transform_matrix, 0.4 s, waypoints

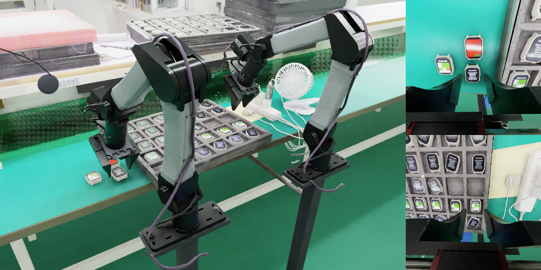R 322 -163 108, 53 8 -84, 9 -100 -4, 46. L 284 301 28, 44 4 -89, 8 -100 -1, 58. Camera -495 484 584, 74 -45 -50, -52 -85 0
right matrix: 0.841 0.089 0.534 0.322 0.055 -0.995 0.079 -0.163 0.539 -0.037 -0.842 0.108; gripper: 0.046
left matrix: 0.892 0.083 0.444 0.284 0.071 -0.997 0.042 0.301 0.446 -0.006 -0.895 0.028; gripper: 0.058

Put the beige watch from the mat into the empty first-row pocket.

right matrix: 0.847 0.083 0.525 0.322 0.053 -0.996 0.072 -0.163 0.529 -0.033 -0.848 0.108
left matrix: 0.872 0.100 0.479 0.289 0.084 -0.995 0.054 0.303 0.482 -0.007 -0.876 0.022
